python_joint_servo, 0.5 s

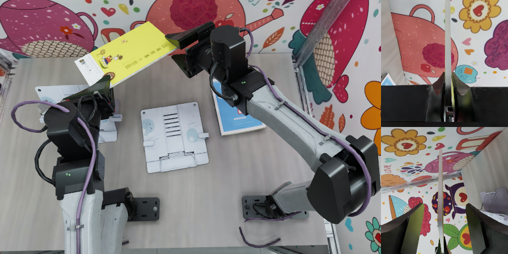R joints 32 89 68 4 -4 89, 397 67 289, 78 55 -29, -24 -16 -96, 60. L joints 10 37 37 -14 3 -96, 294 236 293, 96 11 -24, 22 15 96, 6. Camera -23 28 810, 35 0 -94, -2 -100 -1
right.servo_j([0.552, 1.547, 1.178, 0.066, -0.064, 1.556])
right.gripper.move(0.060)
left.servo_j([0.169, 0.653, 0.650, -0.244, 0.052, -1.682])
left.gripper.move(0.006)

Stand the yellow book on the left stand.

right.servo_j([0.562, 1.597, 1.234, 0.080, -0.050, 1.553])
left.servo_j([0.169, 0.653, 0.653, -0.247, 0.052, -1.682])
left.gripper.move(0.000)
